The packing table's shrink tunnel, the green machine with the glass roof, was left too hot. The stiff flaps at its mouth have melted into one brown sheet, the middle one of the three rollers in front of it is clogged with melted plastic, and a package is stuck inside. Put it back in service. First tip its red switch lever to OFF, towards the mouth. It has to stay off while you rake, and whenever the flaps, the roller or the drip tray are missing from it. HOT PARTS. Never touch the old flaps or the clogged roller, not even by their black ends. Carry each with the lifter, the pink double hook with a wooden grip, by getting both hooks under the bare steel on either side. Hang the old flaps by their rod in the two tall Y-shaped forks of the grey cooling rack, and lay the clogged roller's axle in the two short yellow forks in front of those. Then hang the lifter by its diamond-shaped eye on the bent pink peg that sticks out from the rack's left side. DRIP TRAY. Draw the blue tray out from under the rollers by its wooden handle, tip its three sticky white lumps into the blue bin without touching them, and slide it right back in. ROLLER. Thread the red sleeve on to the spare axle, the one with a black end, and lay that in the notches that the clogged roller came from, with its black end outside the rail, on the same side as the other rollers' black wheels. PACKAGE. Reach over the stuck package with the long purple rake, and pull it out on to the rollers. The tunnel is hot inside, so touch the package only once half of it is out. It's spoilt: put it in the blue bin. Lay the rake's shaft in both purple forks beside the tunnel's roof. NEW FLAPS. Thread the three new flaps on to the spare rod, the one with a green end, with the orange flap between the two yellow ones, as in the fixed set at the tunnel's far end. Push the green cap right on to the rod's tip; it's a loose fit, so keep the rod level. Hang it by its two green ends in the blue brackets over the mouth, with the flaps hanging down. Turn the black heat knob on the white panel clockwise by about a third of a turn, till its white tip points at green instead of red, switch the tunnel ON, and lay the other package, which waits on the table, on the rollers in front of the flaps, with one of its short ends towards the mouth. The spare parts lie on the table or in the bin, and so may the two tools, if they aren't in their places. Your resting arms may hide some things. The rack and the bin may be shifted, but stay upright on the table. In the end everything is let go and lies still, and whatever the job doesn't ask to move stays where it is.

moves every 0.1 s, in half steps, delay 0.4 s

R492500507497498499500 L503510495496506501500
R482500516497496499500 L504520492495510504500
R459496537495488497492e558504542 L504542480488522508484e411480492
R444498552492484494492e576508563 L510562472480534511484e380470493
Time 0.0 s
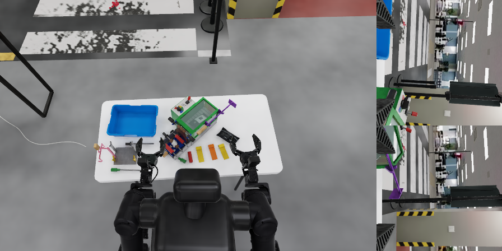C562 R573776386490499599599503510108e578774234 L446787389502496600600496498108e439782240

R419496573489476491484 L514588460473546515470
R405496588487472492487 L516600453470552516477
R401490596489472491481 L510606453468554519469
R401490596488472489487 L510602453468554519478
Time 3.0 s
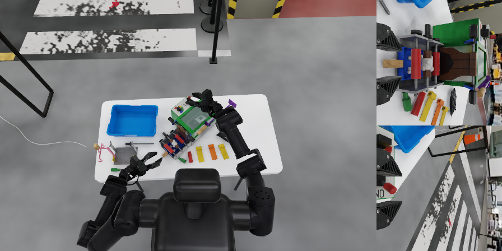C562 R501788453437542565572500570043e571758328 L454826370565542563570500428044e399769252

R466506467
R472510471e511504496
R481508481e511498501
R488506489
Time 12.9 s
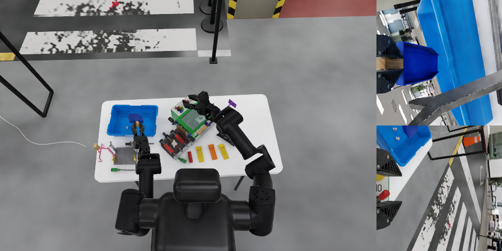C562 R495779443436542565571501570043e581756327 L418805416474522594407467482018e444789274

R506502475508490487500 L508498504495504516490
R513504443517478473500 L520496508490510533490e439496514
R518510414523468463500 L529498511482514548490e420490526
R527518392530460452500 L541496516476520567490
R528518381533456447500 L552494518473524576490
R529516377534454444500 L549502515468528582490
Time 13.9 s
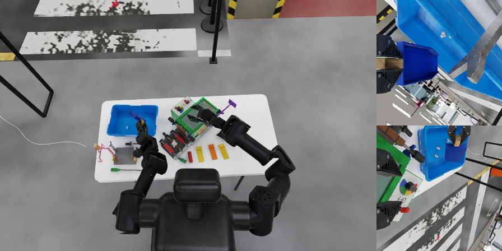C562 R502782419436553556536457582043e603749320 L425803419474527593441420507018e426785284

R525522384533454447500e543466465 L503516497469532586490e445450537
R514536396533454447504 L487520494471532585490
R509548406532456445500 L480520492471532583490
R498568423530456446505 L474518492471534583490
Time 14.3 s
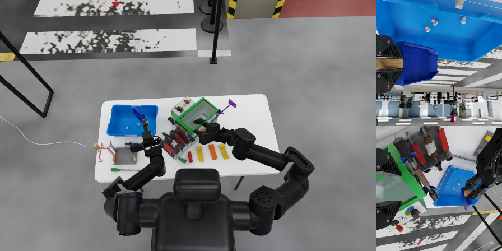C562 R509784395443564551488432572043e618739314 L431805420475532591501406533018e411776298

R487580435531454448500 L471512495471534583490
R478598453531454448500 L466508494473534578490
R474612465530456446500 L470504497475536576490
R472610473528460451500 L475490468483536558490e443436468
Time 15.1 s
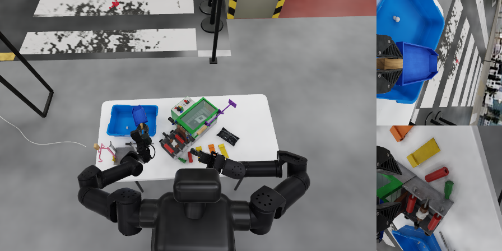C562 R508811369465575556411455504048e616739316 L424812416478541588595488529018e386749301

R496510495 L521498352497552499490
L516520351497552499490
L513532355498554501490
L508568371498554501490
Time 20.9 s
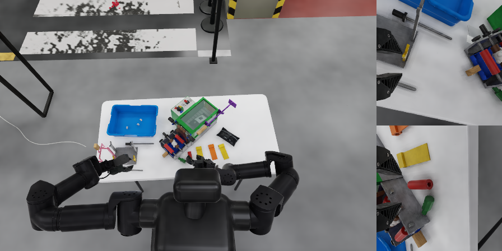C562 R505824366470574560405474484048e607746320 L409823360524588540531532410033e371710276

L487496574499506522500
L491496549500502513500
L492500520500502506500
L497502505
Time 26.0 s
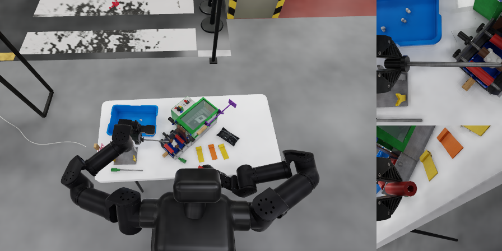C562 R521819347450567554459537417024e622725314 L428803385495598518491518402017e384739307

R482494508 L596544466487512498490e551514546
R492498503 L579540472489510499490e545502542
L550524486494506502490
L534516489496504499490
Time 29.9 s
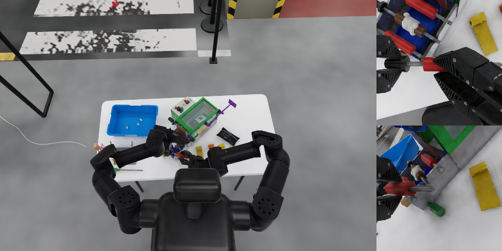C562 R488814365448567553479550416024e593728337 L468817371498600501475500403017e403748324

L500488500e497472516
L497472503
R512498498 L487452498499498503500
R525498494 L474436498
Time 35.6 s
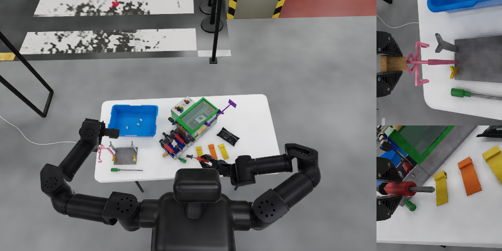C562 R518812358448567553479550416024e621721317 L363799374463593499500499400026e374721294

L492408509502534499490
L513374515504548501490
L524358515504558501490
L561372524506566500490
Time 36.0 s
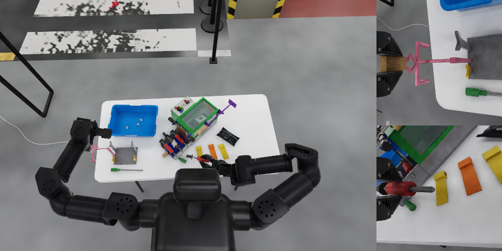C562 R518812358448567553479550416024e621721317 L354796373463593500495498400026e373719292

L589398527506570498490
L621442527504568499490
L635470531504562501490
L647488529503562501490
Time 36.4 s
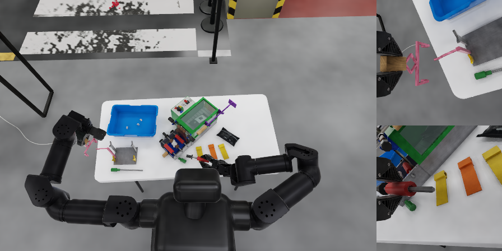C562 R518812358448567553479550416024e621721317 L358773375466593513459498409026e372716288

L644490528502562499490
L644490528502560499490
L644492528504560499490
L644496528504560499490e532518572
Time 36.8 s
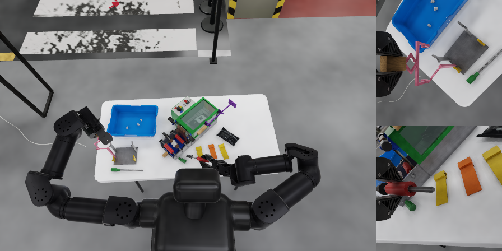C562 R518812358448567553479550416024e621721317 L382764379476593528422499437026e373714291

L642498527502560499490e541522579
L642512527502560499490
L639516526502560499490
L637524524500558500490
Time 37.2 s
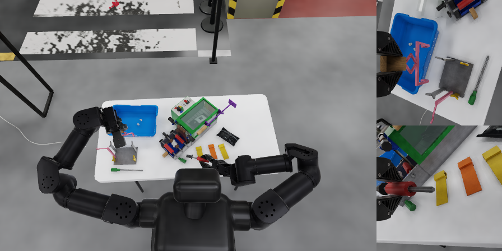C562 R518812358448567553479550416024e621721317 L412764385491593536403500476026e377715303

L635530525500558500490
L634534523500558500490
L634532523502556499490
L619528522501550497490
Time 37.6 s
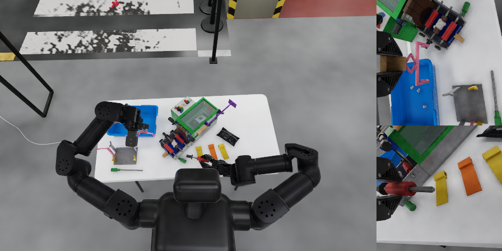C562 R518812358448567553479550416024e621721317 L441767389507593536402500519026e387719319

L601522517499542498490
L566512514499526498490
L545504508499516498490e528486516
L518498509502508499490
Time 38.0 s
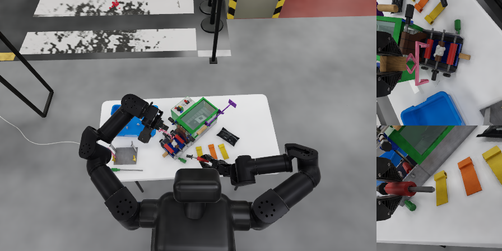C562 R518812358448567553479550416024e621721317 L468775394521593531418499558026e404722335

L506490506
L501492504
L501492504
L501492504
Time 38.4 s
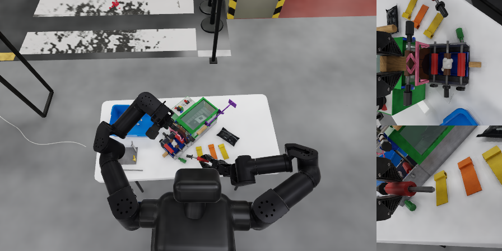C562 R518812358448567553479550416024e621721317 L480779395527593525430501571026e416724341

L501492504
L501494502
hold
hold
hold
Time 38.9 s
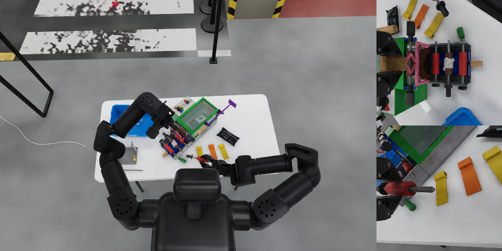C562 R518812358448567553479550416024e621721317 L480778396527593525431500572026e416723341

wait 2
L509500510
L518500517
L527500525
L528500529
L519484519
L506470506
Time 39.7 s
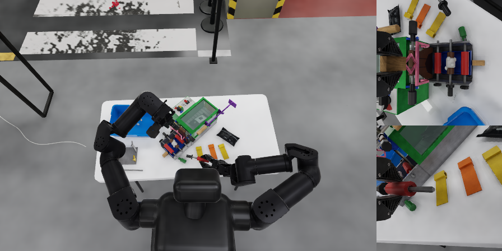C562 R518812358448567553479550416024e621721317 L482778397527593526431500572026e417723342

L499462503e491450499
L499464503e491446497
L488462496
L481464487
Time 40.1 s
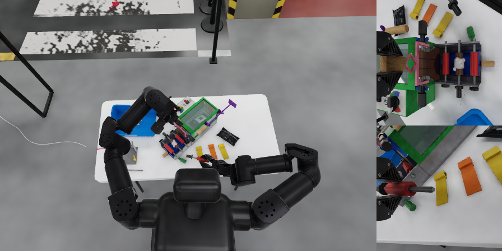C562 R518812358448567553479550416024e621721317 L486776401528593526431501572026e423718344

L464468474503496501490
L453470461e432458468
L432484447501490502490e412460451
L421492440501482502490
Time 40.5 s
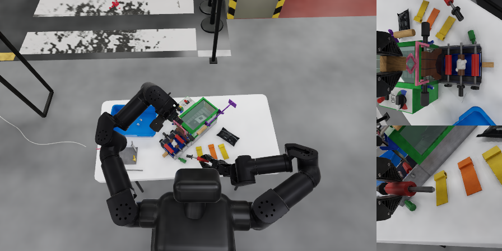C562 R518812358448567553479550416024e621721317 L486769401528593525431501572026e421710344

L408506433501476502490
L409510429501474502490
L408510427499474503490
L410508426499474503490
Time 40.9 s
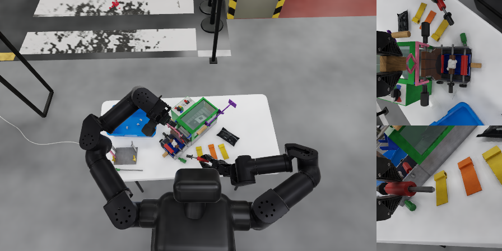C562 R518812358448567553479550416024e621721317 L475763391527592528426501568026e407704336

L407508434500474500490
L405508441500474500490
L396508454500472500490
L395508463500470500490
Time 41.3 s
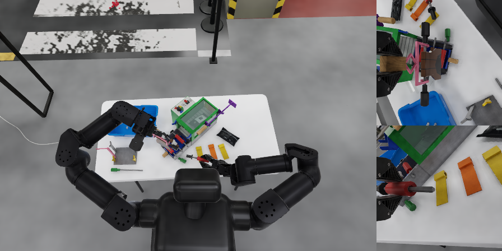C562 R518812358448567553479550416024e621721317 L456764378520593532415500552026e388705320

L389510478500470500490
L388510486500472500490
L382508501501470502490
L382506507500470500490
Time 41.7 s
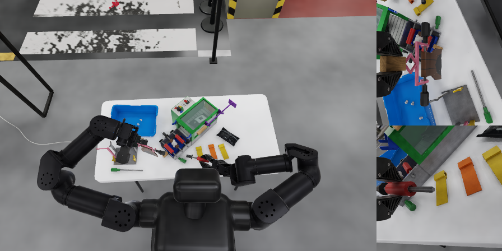C562 R518812358448567553479550416024e621721317 L436765367513593536406500534026e376709301

L390506517500472500490
L399506525500474500490
L435506547500484500490
L466508564500492500490
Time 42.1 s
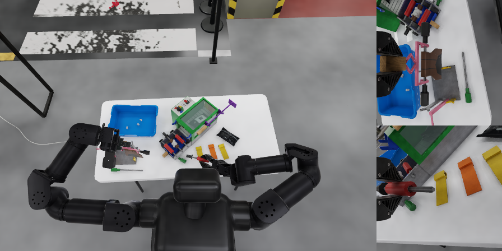C562 R518812358448567553479550416024e621721317 L413767365505593537401500514026e372713287

L492520564
L494534552
L497538528
L499536511
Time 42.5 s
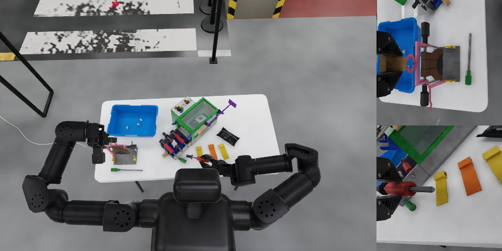C562 R518812358448567553479550416024e621721317 L396768372500592538400500500026e371713287

L498524501
L501510497e500512500
hold
hold
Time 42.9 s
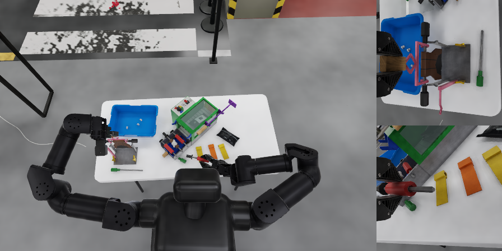C562 R518812358448567553479550416024e621721317 L396773381499592538400500499026e373712294

hold
hold
hold
hold
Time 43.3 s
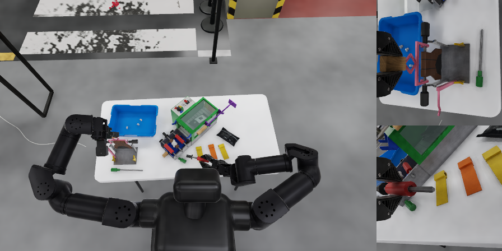C562 R518812358448567553479550416024e621721317 L396775381499593538400500499026e373713294

hold
hold
L502514499
L504528501
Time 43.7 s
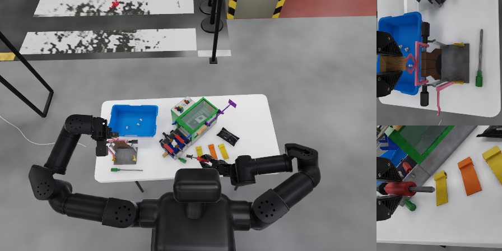C562 R518812358448567553479550416024e621721317 L396775381499593538400500499026e373713294

L504534499502500499490
L501534497
L499534496
L501534497
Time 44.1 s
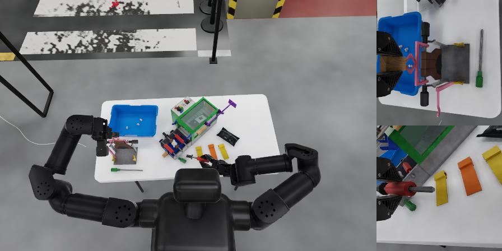C562 R518812358448567553479550416024e621721317 L396777381499592538400500499026e373713294

L501530496
L499526496
L499516496
L499508498
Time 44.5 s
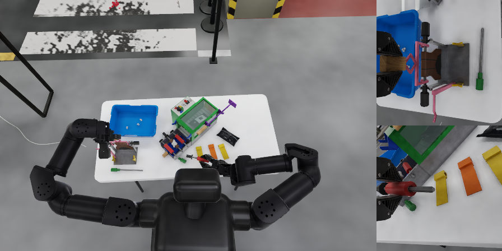C562 R518812358448567553479550416024e621721317 L396782382500592539400500499026e373714293

hold
hold
hold
hold
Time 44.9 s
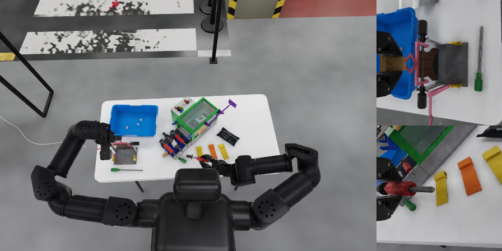C562 R518812358448567553479550416024e621721317 L396787381500592539400500499026e373715292

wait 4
L499500485
L499500471
L496492457
L499484452
L502446461
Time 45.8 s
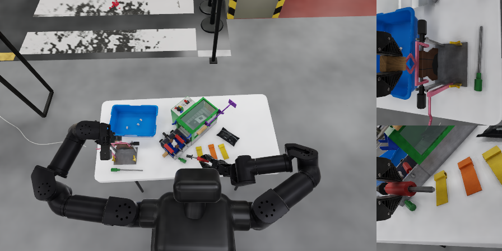C562 R518812358448567553479550416024e621721317 L396787381500592539400500499026e373715292

L508414474
L543428484504512501490
L575458479503522501490
L615488471500534500490
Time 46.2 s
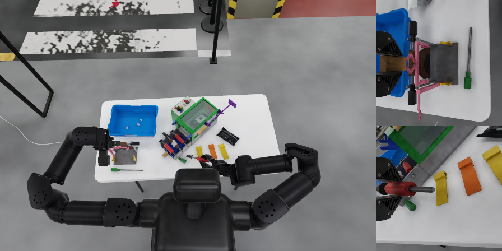C562 R518812358448567553479550416024e621721317 L396785372500593538400500499026e371715285

L634504471502538499490
L646520481500542500490
L647530493498544501490
L640540521500544500490
